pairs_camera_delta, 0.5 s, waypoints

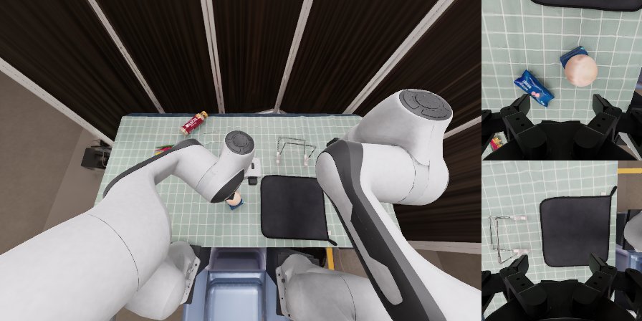R 272 33 566, 1 36 93, -9 93 -36, 85. L -47 89 700, -14 40 90, 3 91 -40, 85. Camera 858, 1 -39 -92

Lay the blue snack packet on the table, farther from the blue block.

L: position x=-25 y=-57 z=+95 rotation rx=-6.7 ry=-29.2 rz=-24.4
